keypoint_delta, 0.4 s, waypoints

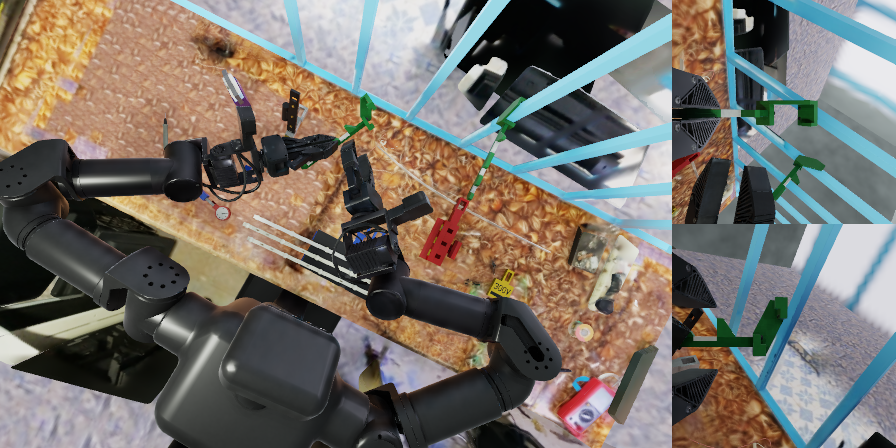R 46 735 149, -11 48 87, 50 78 -37, 56. L -8 776 173, 94 25 25, 35 -54 -77, 8. Camera 996, 0 100 -2, 100 0 0

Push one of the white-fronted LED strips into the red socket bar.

R505503452482538484521516483 L479449515487533513489524499
